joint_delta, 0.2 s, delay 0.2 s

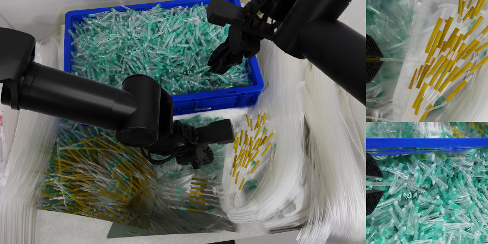R joints 84 -164 -73 -54 -45 16 65, 577 -10 160, -7 43 -90, 99 16 0, 17. L joints 79 151 58 -116 94 34 13, 345 -30 56, 11 -43 -90, -97 -25 0, 4. Camera 157 17 803, 35 5 -93, 14 -99 0

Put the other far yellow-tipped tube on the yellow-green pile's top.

R486532500424489533472501 L489468493472488502494496
